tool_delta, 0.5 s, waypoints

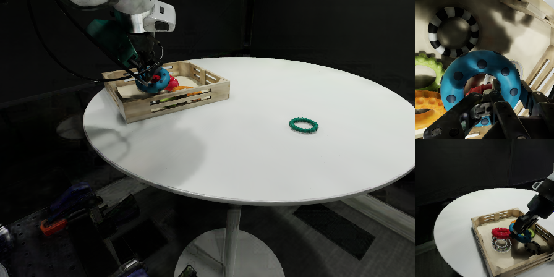R -183 205 692, -12 86 50, -73 -42 54, 30. Camera 274, -1 53 85, 100 2 0

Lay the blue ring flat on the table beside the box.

R500494442504503501470
